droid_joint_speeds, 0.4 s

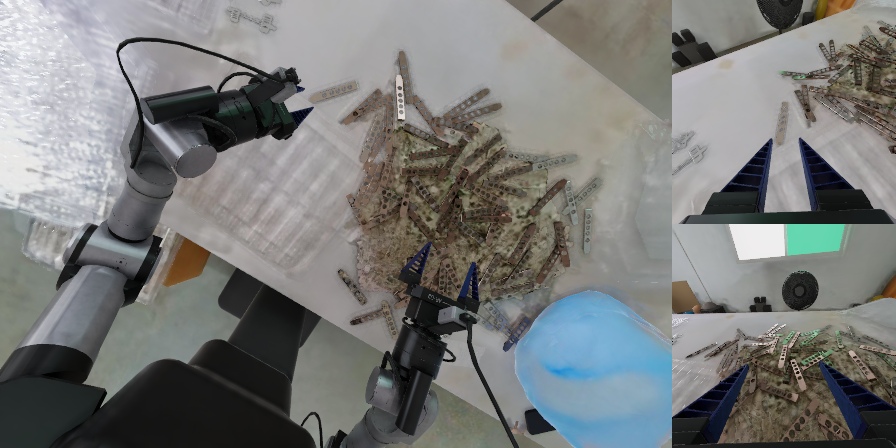R joints 11 -18 5 -134 -10 40 -80, 435 -222 181, 95 13 -29, 13 -99 -4, 103. L joints -26 25 3 -91 44 63 116, 543 203 104, 67 -39 -64, -52 -86 -1, 40. Camera 449 70 756, -15 -10 -98, 54 -84 0

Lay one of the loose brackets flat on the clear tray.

[0.00, 0.00, 0.00, 0.00, 0.00, 0.00, 0.00, 0.00, -0.33, 0.03, -0.06, 0.70, 0.32, -0.13, 0.51, 0.61]
